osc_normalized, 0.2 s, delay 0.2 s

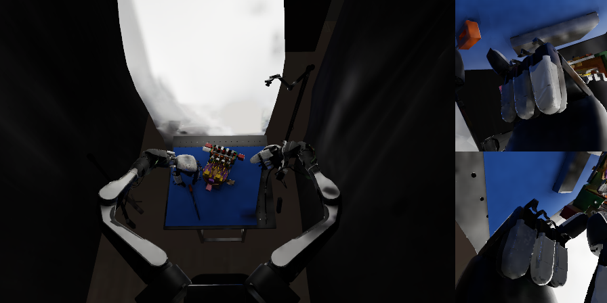R 494 -137 116, 16 98 14, -45 -5 89, 0, tips 47 86 62, 48 60 67, 27 75 4, 40 74 -11, 54 71 -26. L 411 151 39, -74 -25 -62, 32 -95 0, 30, tips 29 -103 72, 28 -49 74, 13 -73 13, 26 -76 -3, 41 -77 -14. Camera -139 -24 1206, 53 0 -85, 0 -100 0

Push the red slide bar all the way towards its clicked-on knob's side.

[0.039, 0.002, -0.062, 0.035, 0.155, -0.143, 1.00, 0.000, 0.000, 0.000, 0.000, 0.000, 0.000, 0.000, 0.000, 0.000, 0.000, 0.000, 0.000, 0.000, 0.000, 0.000, 0.000, 0.000, 0.000, 0.000, 0.000, 0.000, 0.26, 0.000, 0.000, 0.000, 0.000, 0.000, 0.000, 0.000, 0.000, 0.000, 0.000, 0.000, 0.000, 0.000, 0.000, 0.000]
